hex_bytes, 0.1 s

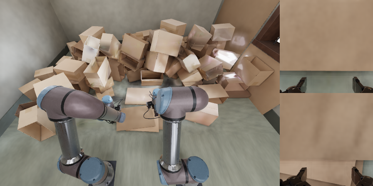R 124 1006 625, 0 100 0, -13 0 99, 87. L -277 1008 560, 0 100 0, 12 0 -99, 88. Camera 1046, -2 75 66, 100 3 0

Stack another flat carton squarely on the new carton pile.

8017F683A8008008000157F67EC846800800800000
